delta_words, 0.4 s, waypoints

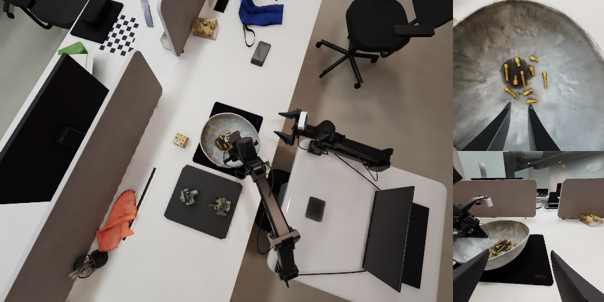R 244 793 294, -96 -1 29, 29 2 96, 88. L 47 850 193, -29 82 49, 86 0 51, 24. Camera 967, 1 98 20, 100 -1 0

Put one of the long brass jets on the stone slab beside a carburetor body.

L left 10 down 64 away 28 tipaway 1 ccw 10 close 5
